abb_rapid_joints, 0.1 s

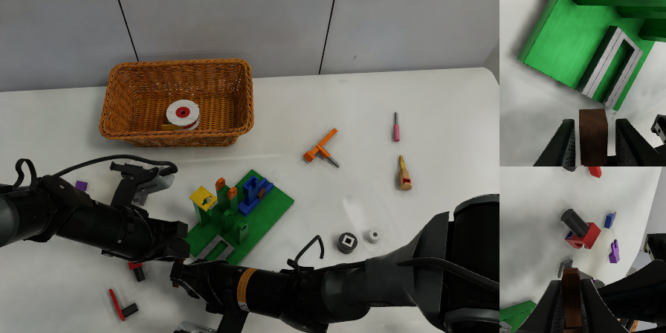R joints 68 112 -38 2 -38 -105, 183 107 63, 36 77 -53, 2 56 83, 9. L joints -13 97 -36 -56 41 35, 224 114 68, -2 -57 -82, -10 -81 57, 23. Camera -1 15 684, 52 -4 -85, -9 -100 0
T_ROB_R: MoveAbsJ [67.7,112.0,-37.9,1.6,-38.0,-104.6], vmax, fine, tool0;
T_ROB_R: g_MoveTo 9.4;
T_ROB_L: MoveAbsJ [-13.5,96.7,-36.3,-55.8,41.2,35.0], vmax, fine, tool0;
T_ROB_L: g_MoveTo 22.6;

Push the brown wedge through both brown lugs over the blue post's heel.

T_ROB_R: MoveAbsJ [68.2,111.0,-39.1,1.8,-33.6,-102.5], vmax, fine, tool0;
T_ROB_R: g_MoveTo 0.0;
T_ROB_L: MoveAbsJ [-12.3,95.5,-37.3,-53.0,43.0,33.0], vmax, fine, tool0;
T_ROB_L: g_MoveTo 22.3;
